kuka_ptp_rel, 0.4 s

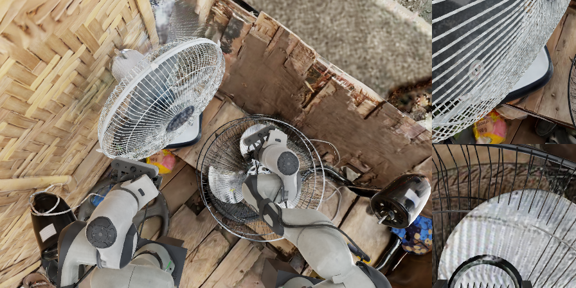R joints 25 16 4 -130 10 163 -22, 530 -3 126, 22 20 -95, 67 -75 0, 56. L joints 3 -64 4 -162 3 125 8, 350 351 402, 46 2 -89, -4 -100 -4, 75. Camera 330 120 1469, 14 3 -99, 22 -98 0

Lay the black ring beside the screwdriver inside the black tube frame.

R: PTP_REL {A1 0.16, A2 -5.41, A3 -0.52, A4 -0.21, A5 -1.04, A6 -5.21, A7 1.12}
R: GRIP(16.1)
L: GRIP(74.8)
